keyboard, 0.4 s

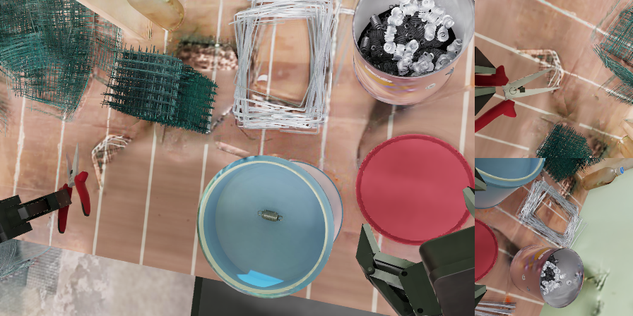R 52 446 -37, -26 74 62, 93 1 37, 91. L -468 552 -41, 19 95 26, 93 -25 26, 14. Camera 703, -29 96 4, 96 29 0

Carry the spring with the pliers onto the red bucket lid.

R> a2 r6 w1 i1 q2 x1 L> d16 r12 w1 k2 l1 x14
